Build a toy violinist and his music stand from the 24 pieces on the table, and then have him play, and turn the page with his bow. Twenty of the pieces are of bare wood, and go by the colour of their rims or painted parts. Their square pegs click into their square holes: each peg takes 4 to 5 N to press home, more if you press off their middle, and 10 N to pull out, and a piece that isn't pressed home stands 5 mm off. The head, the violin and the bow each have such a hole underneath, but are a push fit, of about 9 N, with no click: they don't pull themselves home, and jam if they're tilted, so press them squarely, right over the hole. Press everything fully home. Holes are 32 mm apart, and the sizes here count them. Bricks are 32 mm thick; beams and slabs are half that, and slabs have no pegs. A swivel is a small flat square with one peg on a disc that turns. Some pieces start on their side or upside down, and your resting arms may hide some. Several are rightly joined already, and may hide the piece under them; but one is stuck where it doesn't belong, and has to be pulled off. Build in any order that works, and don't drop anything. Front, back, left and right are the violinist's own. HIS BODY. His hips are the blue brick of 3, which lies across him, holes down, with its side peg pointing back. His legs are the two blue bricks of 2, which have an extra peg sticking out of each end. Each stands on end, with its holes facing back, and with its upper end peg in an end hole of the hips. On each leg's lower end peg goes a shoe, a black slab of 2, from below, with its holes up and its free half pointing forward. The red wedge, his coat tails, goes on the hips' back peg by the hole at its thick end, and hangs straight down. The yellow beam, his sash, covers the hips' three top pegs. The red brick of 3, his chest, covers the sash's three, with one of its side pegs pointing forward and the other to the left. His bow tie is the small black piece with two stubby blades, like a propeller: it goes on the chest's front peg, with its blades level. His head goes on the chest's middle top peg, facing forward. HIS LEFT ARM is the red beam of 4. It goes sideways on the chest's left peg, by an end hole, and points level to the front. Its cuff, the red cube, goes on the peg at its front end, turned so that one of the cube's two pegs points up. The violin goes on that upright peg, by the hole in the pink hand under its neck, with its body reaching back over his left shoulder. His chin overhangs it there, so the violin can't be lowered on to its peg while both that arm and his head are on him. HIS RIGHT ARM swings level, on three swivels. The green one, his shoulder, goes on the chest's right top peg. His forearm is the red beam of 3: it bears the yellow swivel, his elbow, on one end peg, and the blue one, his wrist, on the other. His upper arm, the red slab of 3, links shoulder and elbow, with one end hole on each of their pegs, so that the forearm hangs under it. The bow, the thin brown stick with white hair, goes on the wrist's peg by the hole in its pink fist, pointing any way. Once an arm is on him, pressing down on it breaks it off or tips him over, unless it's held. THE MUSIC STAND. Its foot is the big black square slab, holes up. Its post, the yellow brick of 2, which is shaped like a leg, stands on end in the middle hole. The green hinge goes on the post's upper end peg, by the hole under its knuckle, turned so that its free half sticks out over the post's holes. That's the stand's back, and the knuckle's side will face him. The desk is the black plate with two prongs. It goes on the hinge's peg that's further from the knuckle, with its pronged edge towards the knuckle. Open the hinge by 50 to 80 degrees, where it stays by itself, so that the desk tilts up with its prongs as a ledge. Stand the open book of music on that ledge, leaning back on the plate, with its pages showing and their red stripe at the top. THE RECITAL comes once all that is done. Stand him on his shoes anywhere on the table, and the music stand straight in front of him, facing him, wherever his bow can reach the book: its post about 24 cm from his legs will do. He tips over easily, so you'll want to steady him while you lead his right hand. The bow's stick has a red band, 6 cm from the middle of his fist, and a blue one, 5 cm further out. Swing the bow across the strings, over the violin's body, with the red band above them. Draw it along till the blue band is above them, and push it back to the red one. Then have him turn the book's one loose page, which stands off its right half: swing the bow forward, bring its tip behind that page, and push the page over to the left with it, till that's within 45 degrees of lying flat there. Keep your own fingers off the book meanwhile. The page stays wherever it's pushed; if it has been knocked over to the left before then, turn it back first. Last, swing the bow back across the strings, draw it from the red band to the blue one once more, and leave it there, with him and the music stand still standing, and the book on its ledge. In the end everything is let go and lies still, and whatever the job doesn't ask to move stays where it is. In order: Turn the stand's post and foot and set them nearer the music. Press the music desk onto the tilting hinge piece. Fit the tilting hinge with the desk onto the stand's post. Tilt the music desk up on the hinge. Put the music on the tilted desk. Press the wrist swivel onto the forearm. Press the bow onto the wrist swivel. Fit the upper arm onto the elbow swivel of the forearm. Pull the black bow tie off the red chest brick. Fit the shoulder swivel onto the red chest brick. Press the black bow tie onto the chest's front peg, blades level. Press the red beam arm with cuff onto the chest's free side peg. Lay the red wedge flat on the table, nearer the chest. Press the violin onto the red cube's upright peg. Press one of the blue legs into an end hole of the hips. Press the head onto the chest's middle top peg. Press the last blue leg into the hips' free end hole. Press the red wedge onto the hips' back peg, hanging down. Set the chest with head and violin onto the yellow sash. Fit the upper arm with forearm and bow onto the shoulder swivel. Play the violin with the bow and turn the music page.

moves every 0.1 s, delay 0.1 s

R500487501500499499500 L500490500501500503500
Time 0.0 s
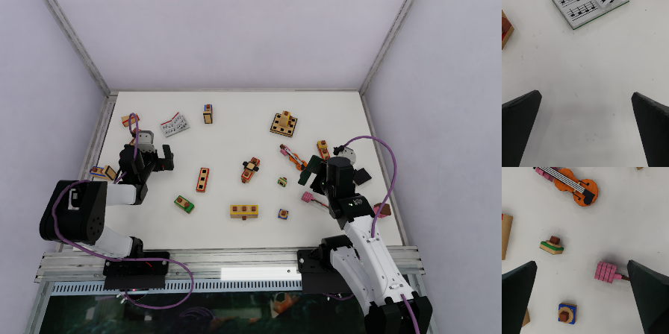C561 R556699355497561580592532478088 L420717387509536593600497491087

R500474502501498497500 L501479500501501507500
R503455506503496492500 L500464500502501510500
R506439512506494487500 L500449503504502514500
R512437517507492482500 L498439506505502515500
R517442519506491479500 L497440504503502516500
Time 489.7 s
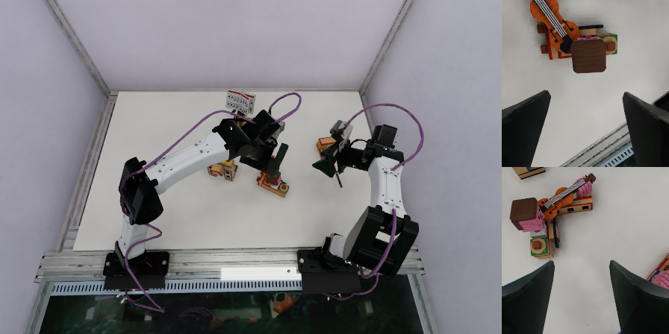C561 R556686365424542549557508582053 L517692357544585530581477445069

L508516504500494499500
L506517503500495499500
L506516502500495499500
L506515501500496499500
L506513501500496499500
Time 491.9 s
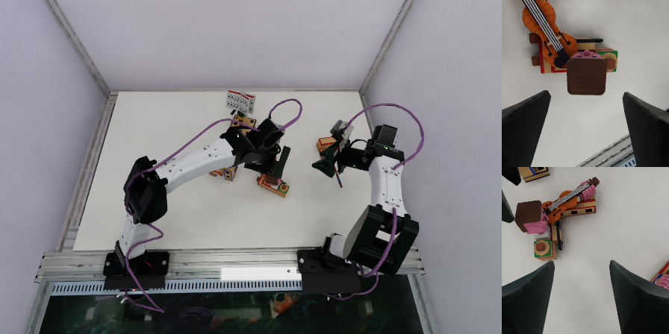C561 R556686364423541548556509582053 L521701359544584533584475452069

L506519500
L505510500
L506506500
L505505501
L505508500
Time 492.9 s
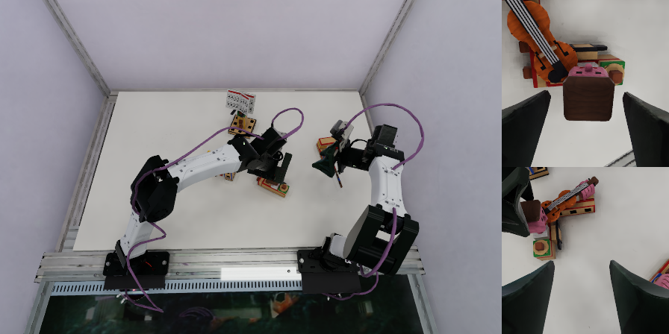C561 R556686364423541549556508582053 L524710359543584532584475452069

hold
hold
hold
R499500500 L501501499500501501460
L501501499500501501460
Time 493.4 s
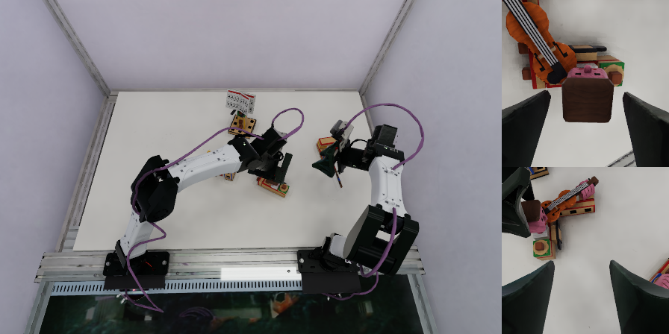C561 R556686364423541549556508582053 L524710359543584532584475452064

L500500499500501501460
L500499499500501500460
L500499499500501500460
L500499499500501500460
hold
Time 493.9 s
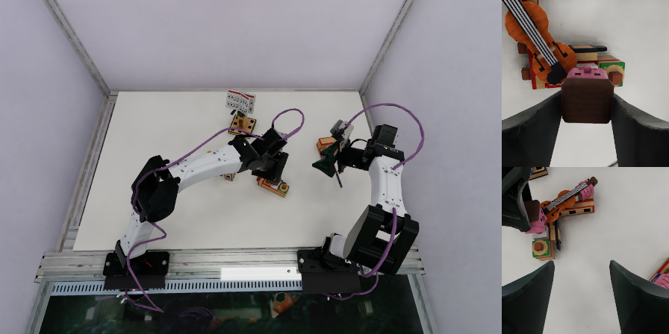C561 R556686365423541549557508582053 L524711359543584532584475452042

hold
L500494499
L500489499
L500483499
L500476500
L501470500
L502465501
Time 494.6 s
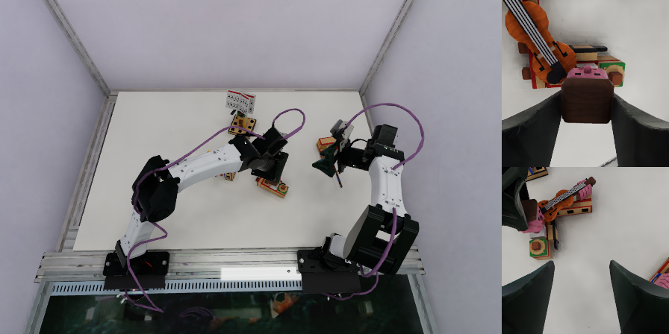C561 R556686365423541549557508582053 L523709358541586531585476452042

L502455501503500497490
L500446500503500497490
L500450500504499497490
L495447499506498497490
L490447497508496497490
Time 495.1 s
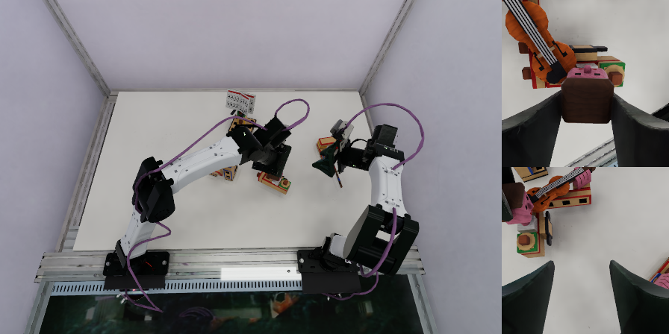C561 R556686365423541549557508582053 L524698358542585531584477452042

L485440495509495497490
L488439497509495494490
R494498499 L485427499511494491490
R489496499 L482420500513493489490
R489496499 L484430501512494490490
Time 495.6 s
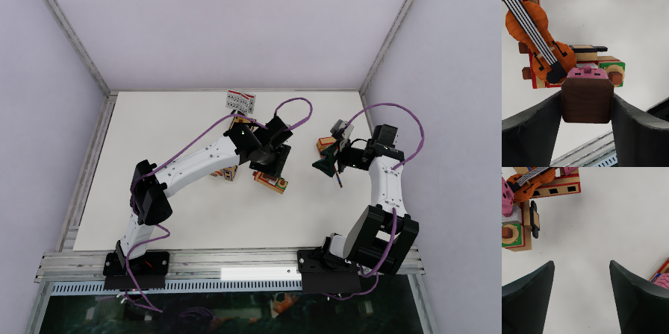C561 R555686365423541549557508582053 L521691355537586535586482452042

R487495499 L482428500513494490490
R492498500 L486440501511494491490
R488497499 L479439502510493491490
R485494499498503500500 L473436504511492491490
R482491498498504500500 L466430505512491491490
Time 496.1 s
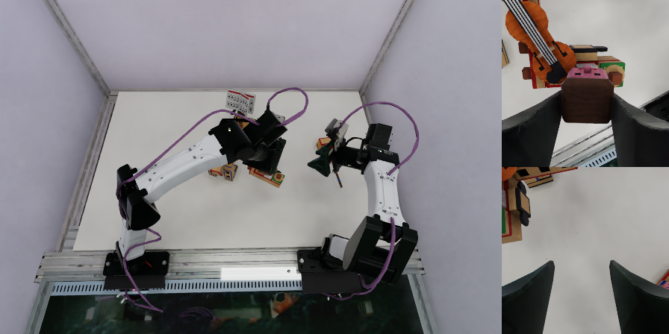C561 R551684364423541549556508582053 L516680353537583542587484454042

R486491499499504500500 L470434506511492490490
R488491500498506500500 L465436510510492490490
R487492500496508500500 L461441512508492491490
R483491499495510500500 L454444515506491492490
R488492500496509500500 L461450514506492493490
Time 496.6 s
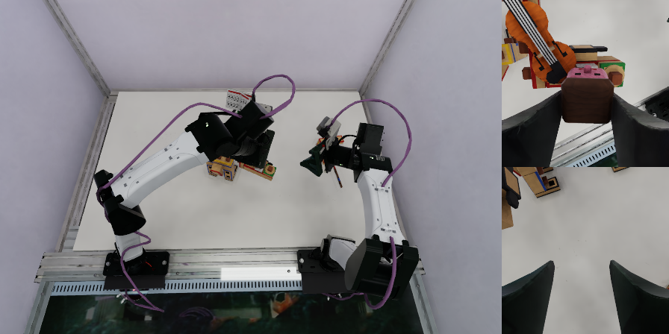C561 R544680362425543551559509580053 L507667353537579548589484457042

R489491500497511499500 L460454515504494493490
R490492501496512499500 L459459516502496493490
R486491500495513499500 L454463519499497494490
R489492501497511499500 L461465515500498494490
R492491503498512499500 L463471515499499494490
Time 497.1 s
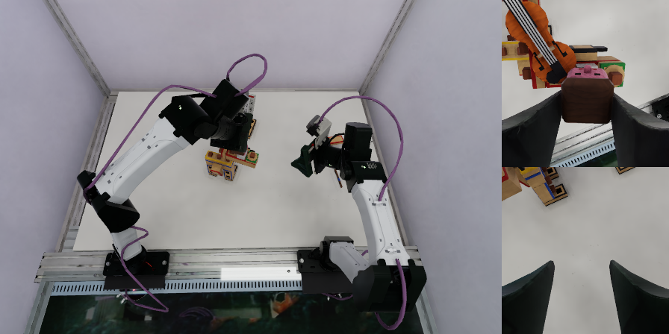C561 R537676359430546554565511575053 L493661361533581549592483466042

R493490505498513499500 L467480515497501495490
R489487504499513499500 L464487518494502495490
R492487505500511499500 L472486515496502495490
R492483506501513499500 L476498518497502496490
R490479507502515499500 L482511516496503497490
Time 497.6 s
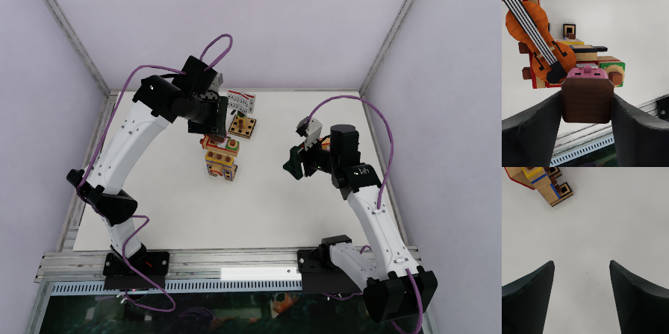C561 R532676357436551558572514568053 L479659369532584544594479472042

R490478507503514500500 L488512512497504496490
R487477505503515500500 L491516512498503496490
R489477506503518500500 L495514513502502496490
R486477506503520500505 L501505510505502495490
R483478505502520500505 L503494507506502494490
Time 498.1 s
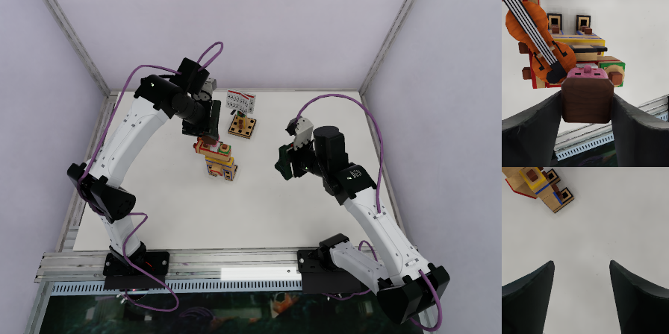C561 R525673355443553563579513560053 L473669372530589535594479473042

R485482506502523500500 L503481506508502493490
R486485507501525499500 L502477505508501492490
R485487507502526499500 L500478504508501493490
R485488508503526499500 L500479503507501493490
R483488508505528499500 L499481502507501494490
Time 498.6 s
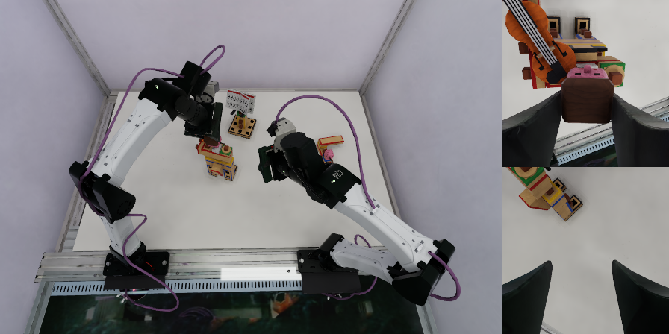C561 R514670352455556570588512547057 L474671373532588536593478471042

R482488508506528500500 L499485501505500496490
R478492507507530500500 L499493500
R476495507508531500500
R474500508510532499500 L501505501
R473503508512533499500 L501506501
